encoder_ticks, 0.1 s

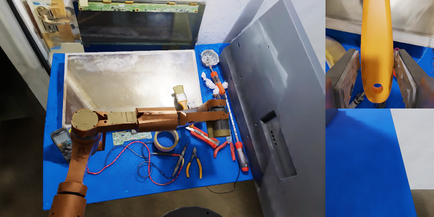R joints 76 -92 -69 -115 23 30 -8, 418 -466 95, 92 -2 -38, -1 -100 2, 84. L joints 3 93 -4 -77 -68 83 -99, 475 -1 105, 21 2 -98, 8 -100 0, 23. Camera 184 242 977, 37 -16 -92, -19 -98 9
2911,1004,1262,739,2314,2385,1957,84,2082,3101,2006,1173,1276,2988,924,23

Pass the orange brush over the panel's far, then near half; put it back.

2911,1004,1262,739,2314,2385,1957,84,2072,3147,2007,1220,1270,2977,932,18
